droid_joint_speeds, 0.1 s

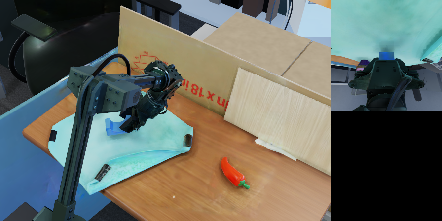R joints 8 29 5 30 83 41, 292 125 40, -45 47 -76, -71 -71 -1, 30. Camera -153 -349 732, 54 44 -71, 63 -78 0

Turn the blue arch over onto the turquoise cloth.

[0.00, -0.02, 0.00, -0.02, 0.02, 0.03, 0.60]
